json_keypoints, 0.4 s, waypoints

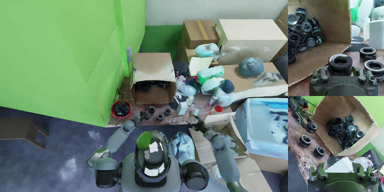R 463 -342 177, 80 48 -35, 59 -52 62, 66. L 603 -35 58, 69 -64 -33, -71 -69 -14, 60. Camera -135 27 1369, 56 1 -83, 1 -100 0
{"right": {"points": [366.6, -399.6, 219.6, 437.7, -319.5, 150.3, 488.3, -364.6, 203.9]}, "left": {"points": [520.1, 42.1, 98.1, 575.3, -62.1, 52.4, 631.6, -6.9, 63.9]}}

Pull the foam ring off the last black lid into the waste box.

{"right": {"points": [453.9, -307.6, 218.3, 486.6, -207.9, 145.5, 549.3, -224.1, 203.6]}, "left": {"points": [531.7, 23.2, 116.1, 578.9, -81.3, 68.1, 628.8, -52.4, 98.6]}}
